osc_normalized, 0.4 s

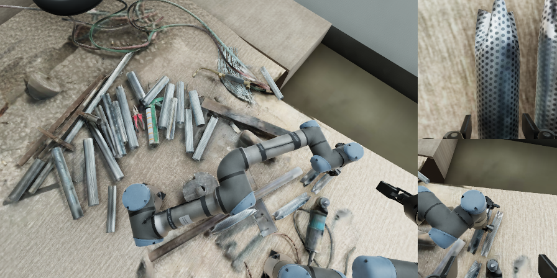R 373 -421 545, 52 1 -86, -1 -100 -1, 87. L 547 -366 34, 0 0 -100, -39 -92 0, 59. Camera 52 37 1258, 29 14 -95, 45 -90 0

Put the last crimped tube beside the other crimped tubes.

[0.000, 0.000, 0.000, 0.000, 0.000, 0.000, -0.99, -0.169, 0.104, 0.374, 0.056, -0.031, -0.013, -0.33]
